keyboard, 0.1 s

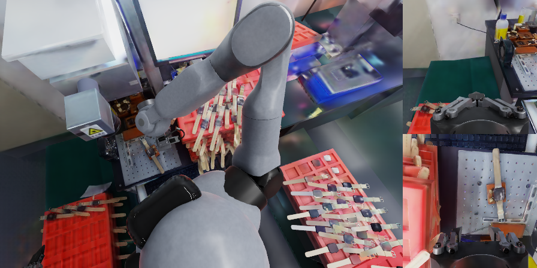R -196 744 333, -19 94 28, -90 -5 -44, 51. L -540 705 -109, -24 60 76, 95 -1 31, 0. Camera 1166, -1 92 40, 100 1 0

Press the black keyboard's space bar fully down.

R> d9 r17 e2 j2
